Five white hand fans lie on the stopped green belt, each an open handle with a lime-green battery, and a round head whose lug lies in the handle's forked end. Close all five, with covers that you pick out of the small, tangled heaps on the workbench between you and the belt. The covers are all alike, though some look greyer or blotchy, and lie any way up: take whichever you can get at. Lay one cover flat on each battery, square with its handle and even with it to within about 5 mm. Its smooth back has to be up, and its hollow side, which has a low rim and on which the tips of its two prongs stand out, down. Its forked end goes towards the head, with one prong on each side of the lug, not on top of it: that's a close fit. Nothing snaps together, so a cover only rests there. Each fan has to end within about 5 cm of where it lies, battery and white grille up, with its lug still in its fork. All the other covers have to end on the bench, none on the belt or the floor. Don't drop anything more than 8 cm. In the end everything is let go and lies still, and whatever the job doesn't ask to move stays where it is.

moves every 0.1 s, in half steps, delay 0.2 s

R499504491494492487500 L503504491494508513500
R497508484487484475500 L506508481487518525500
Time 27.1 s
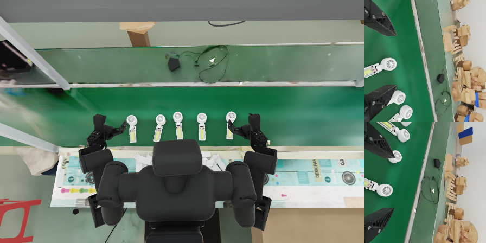C571 R570775355475557578595500530108e573763231 L407779354520559578597501475109e411765233

R494514473484478467500 L510510470483522530500
R491518465483478469500 L513516462481524530500
R489522458482476471500 L517518455481526530500
R488522456482476471500 L519520451482526528500
R489524452482474471500 L520520448481526525500
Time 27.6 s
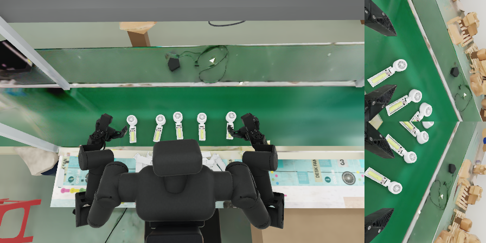C571 R569778348479572566587482547108e588754232 L408781347516573566588520457108e395756233

R489524452482474473500 L518522447479526525500
R491526453481474475500 L517520449481528525500
R489524452481472475500 L517520449482530523500
R489524452481472476500 L516520446480530523500
R489524452480470478500 L516520446478530522500
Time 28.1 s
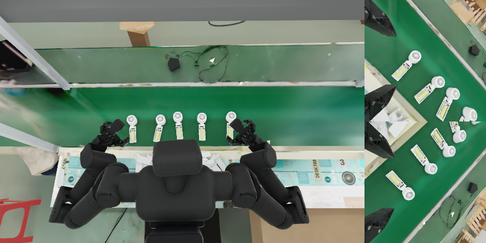C571 R566784337485585550568472568108e605739236 L413786335513586550569528434108e378741235

R491522453480470478500 L518520447478530520500
R493522453480470478500 L515520448479530518500e463448540
R491522453479470480500 L516520446480532516500e468450540
R491524453479468482500 L519522445478532514500
R491524453478468484500 L518520447478532514500
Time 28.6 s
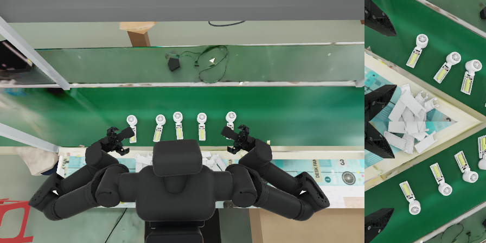C571 R564789326491594531543475587108e616724246 L416790322507595531544525414108e367726245

R491520457479472487500 L514516452479530512500
R495514471486482491500 L508510469487520508500
R496510480489484494500 L508508477490518505500
R497510478487482494500 L510508476488518504500
R499510478487484494500 L505508479489516507500
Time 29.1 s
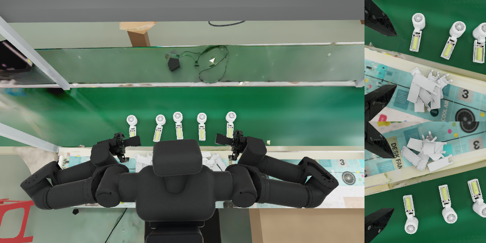C571 R562793317495599516521486597108e621713258 L419794312504599515522514403108e362717255

R499508485491488495500 L503506486492512506500
R499504491495492496500 L502504488495508503500
R500504494495490496500 L503502491493510502500
R500504494493486496500 L504504489490514503500
R501504492489484496500 L501504490490516505500e502504507
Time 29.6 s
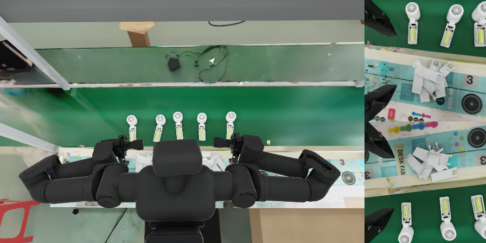C571 R561795312497600507510493599108e622707265 L421795308502600507511507401108e361714260

R499504491489486496500 L501504492490516505500e504516501
R501502496493490496500 L502508488490510503500
R503500499497496497500 L501504498
R501500503
hold
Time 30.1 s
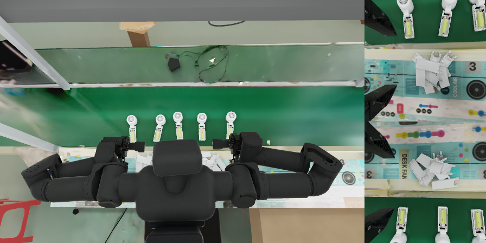C571 R561796310499600500500500600108e622702269 L421796306500600500500500400108e361715261

hold
hold
hold
R475502494492500493460 L503502499500516500460
R482502496492504491460 L503502499500516500460
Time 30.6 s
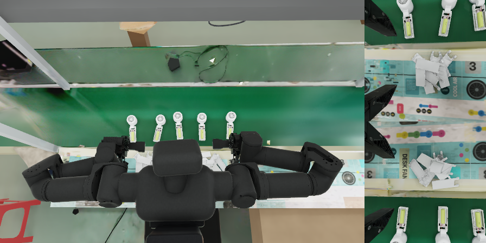C571 R561796310499600500500500600108e621699274 L421796306500600500500500400108e361713262

R473502504488506479460e422436704 L498498499500524500460
R442506497482506473464e378464742 L503502499498534499464
R405506489477504473480e335484755 L501498504499538502479
R397502486480502478489e344490711 L499498504501524503488
R376502481479502480500e317492696 L501502498500520500500
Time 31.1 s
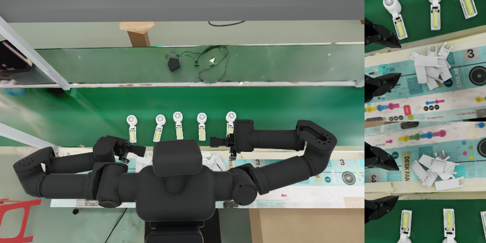C571 R561798310510599493506507600055e609690297 L423797306500600499475499403056e360701267

R370504479479502480500e301490669 L503504497498526499500
R385508484482502479500e311488626 L500504500499526502500
R410512493487502481500e333492583 L502506501499526502500
R429512493489504482500 L505506497497528501500
R441510493489504483500 L503504499498526499500
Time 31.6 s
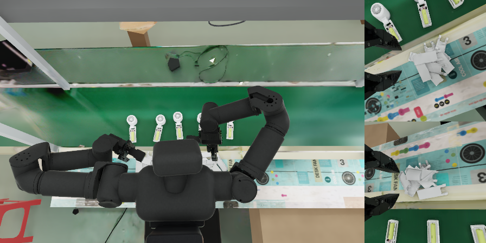C571 R537799305524594477512521597052e574687328 L424798305500600498454499411052e360694270

R446524486487504481500 L503504499498528499500e502480511
R448536474486504478500 L503504499499532502500
R463532477489502483500 L502504501500524500500
R490532480487504483500 L503506499498526499500
R510536478484506478500e456578498 L504506499498534499500
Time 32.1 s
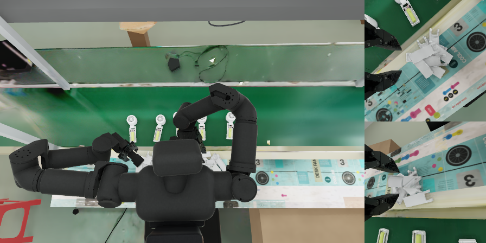C571 R524805302537587467519528594052e546692334 L426799305500600497433498425052e361691272

R508526482491504484500e477564499 L506506500498540499500
R498512487495502496500 L506506500498540499500
R497500497 L506506500500540500500
L508508501500540500500e501518511
L507508498498540499500e505506523
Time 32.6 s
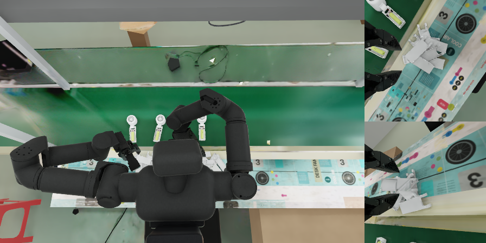C571 R525810299545580460524532592052e539702334 L427800305500600496412498452052e362691275

L509508499497538497500
L506506500498540499500
L506506500500540500500
L509508499498542499500
L509508499498542499500
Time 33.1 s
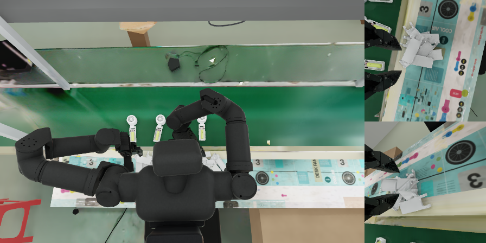C571 R525810299544580460525532591052e539702334 L430802304500600495401499487052e365688284

Re506512500 L506508500498540499500
Re506512500 L507506498499540497500
R499500496 L508506501499540497500
L509506499499540497500
L508508501499542497500
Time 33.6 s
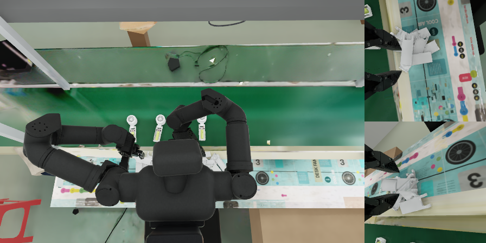C571 R525810299544580460525532591052e540703334 L432804304500600493403502523052e372683297

L509508499497542497500
L509508499498540499500
L509508499499540497500
L511508498497540497500
L508506501499540497500
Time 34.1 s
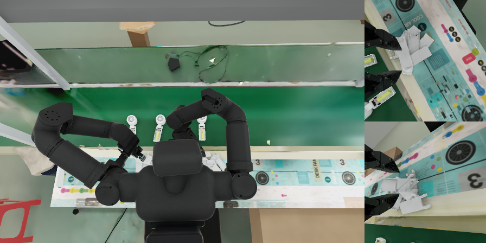C571 R525810299544580460525532591052e540703334 L434806303500600492418505557052e380680307

L509506499499542497500
L510508497497540497500
L511508498497540495500
L511508499499540496500
L510508497499540496500
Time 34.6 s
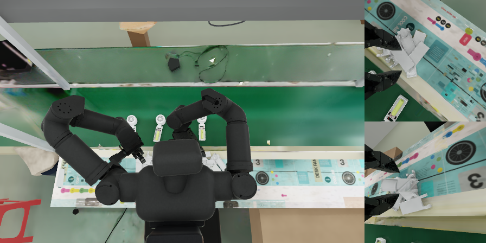C571 R525810299544580460525532591052e540703334 L436808303500600490443508582052e388679314

L510508495497542497500
L509508492497542497500
L510508495497540495500
L509508492497540495500
L508508494497540495500
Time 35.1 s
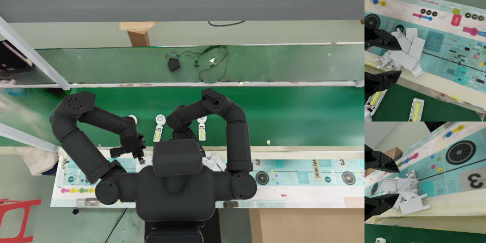C571 R525810299544580460525532591052e540703334 L438810303499599489477511597052e394679320

L507508492497540495500
L504510493497540495500
L501508492497540497500
L501506492497540497500
L500502494497524497500
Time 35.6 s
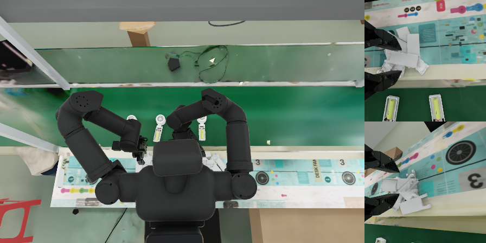C571 R525810299544580460525532591052e540703334 L439812303500599488513512598052e399679322

L499500496498506499500
hold
hold
hold
R506506496 L506510496508502501500
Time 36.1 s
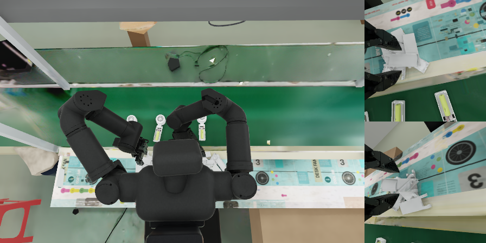C571 R525810299544580460525532591052e540704334 L439812302499599487523513596052e401679324

R509514492498502499500 L511520493515502501500
R513520487496502499500 L513524481515502501500
R515520488494502500500 L512526483515500501500
R512516489 L508524484506500500500
R508514490 L502520488
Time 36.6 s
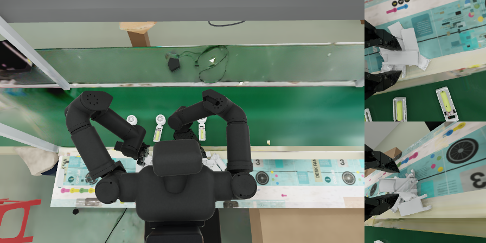C571 R527813297544579458525534590052e542706334 L441817302499600500523500597052e404684326

R504512493 L501514498
R506510496 L501512498
R503506499502500501475 L500506500500500500475
R502504501502500501474 L498502499500500500475
R502500501500500500480 L500500500500502500481
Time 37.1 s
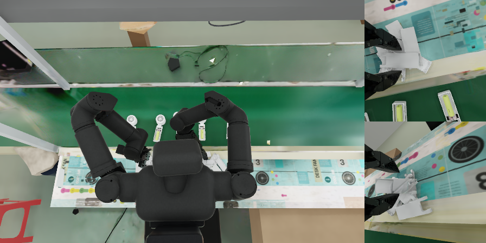C571 R528815296544579457526535590046e543709334 L441820301499600500523500597047e406689328

R499500502500500500491 L500500500500502500491
R499498502500500500491 L500498500500500500491
R499498502500500500491 L500498500500500500491
R497490503 L500490500
R496482505 L499482497
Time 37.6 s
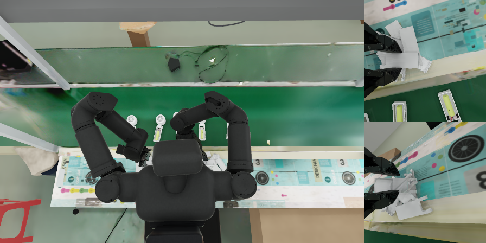C571 R528815296544579457526535590036e544708334 L441820301499600500524500597037e406688328

R492470506 L500470500
R491464508 L500462500
R490460511 L503456505
R489456513 L501452503
R493472508 L503470505
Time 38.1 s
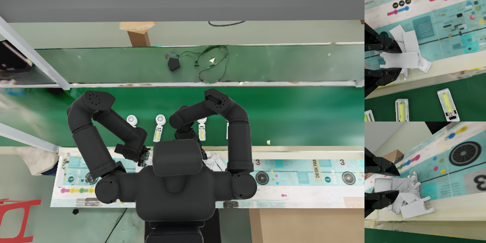C571 R527808297544579456526535590036e543704334 L441813300498600499524501597037e405683327

R496490505 L501488503
L500498500
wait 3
R506502508512510496490 L503500510501484498490
R513504517522522493490 L507502517499468496490
R533506534527526490490 L510506533501462492490
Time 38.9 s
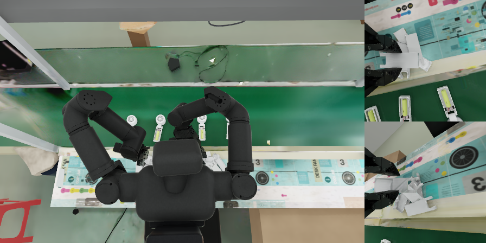C571 R525805298543580457529533590036e544699334 L441809300499600499520501598037e402679324

R540506543527526490490 L510506539503462492490
R545508547526528492490e564486498 L509508543499462496490
R545510549525528494490e575498496 L512508546499462496490
R544512545523532495490 L515508549500462494490
R542510544523530495490 L514508547498462493490
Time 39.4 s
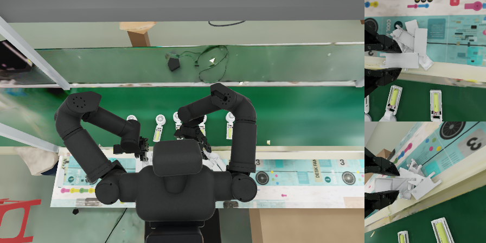C571 R534807309540586467552509585036e552691334 L444810309504600499486501599037e395680321

R545510549525530496490 L513508549498462493490
R545510547523532495490e568494485 L513510549498462493490
R547510548523532495490e567498483 L513510549498462493490
R543512546522532497490 L513508549498462493490
R544510545522532499490 L513508549496462494490
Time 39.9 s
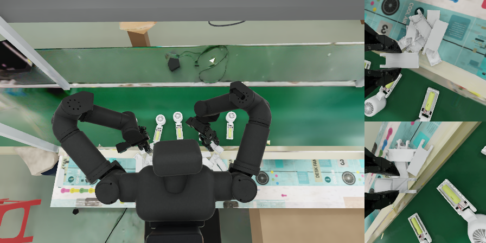C571 R544810321535590475573490568036e567689331 L447812320510600499454505589037e392683319

R543510546522532499490 L513510549496462494490
R545510547522532499490 L513510549496462494490
R545510549523532500490 L511510548496462494490
R547510548523532500490 L512508551496464494490
R545510547521532501490 L511508548496464494490
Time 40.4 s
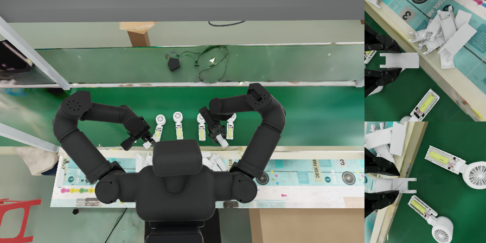C571 R554813333530594485588479542036e580688326 L450814332515599499427512568037e391686319

R543510546518532502490 L511510548496464494490
R542510544518530502490 L510510544496466494490
R530506529512522502490 L507508530497478497490
R522506522510518501490 L506510521497482497490
R519508524510518501490 L506510519495482496490
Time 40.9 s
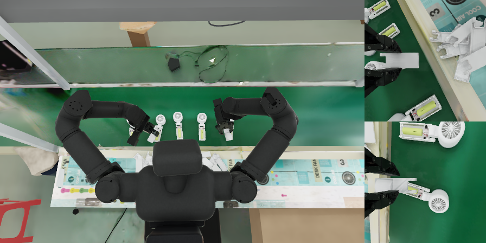C571 R564815343526596492596476515036e590689320 L453816342520598500412518544037e391690320

R521508518510516501490 L506510519496482499490
R519508513508514503490 L505508516498486499490
R512506508504510501490 L505508510499490497490
R509508505504510499490 L502508507499490497490
R506510502506512502490 L503508503497486497490
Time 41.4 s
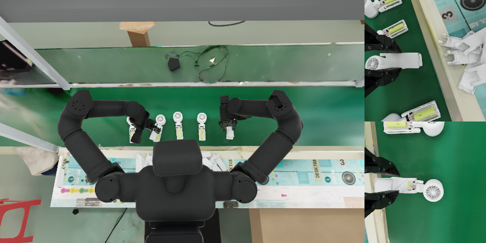C571 R568817348523597497597477502036e594690317 L454818345522598500407521531037e392692321

R505512497508514503490 L503510503496484499490
R506512500508514503490 L503510505496486499490
R507512498506512502490 L503510505497486497490
R504508499504508501490 L501508504499490497490
R501506498 L500504500
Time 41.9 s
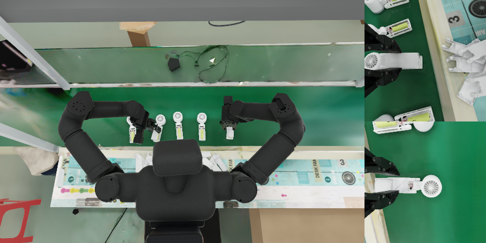C571 R569819349521598500597479490036e597692316 L455820346524597499405524519037e391694320

R501502498
hold
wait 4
L499506497
L497510497
L495508496
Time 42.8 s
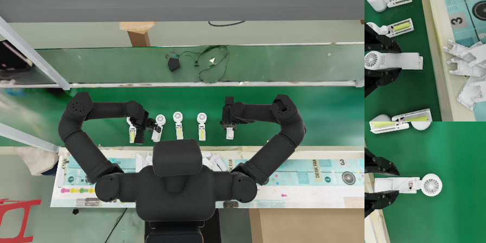C571 R569820349521598500597479488036e598692315 L455820346525597500405525517037e391695320

L496510499
L496512499
L496514499
L497510501
L497512501
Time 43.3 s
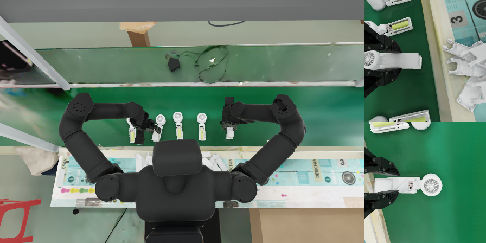C571 R569820349521598500597479488036e598692315 L455822345525597500405525517037e391697320

L497512501
L498512499
L498510499
L498512499
L500508500
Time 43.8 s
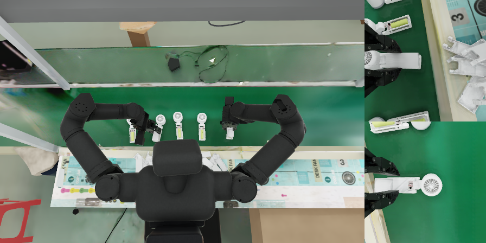C571 R569820349521598500597479488036e598692315 L455825345525597500405525517037e392698321

L503506499
L504502499
L507502498
L506504500
L503506499
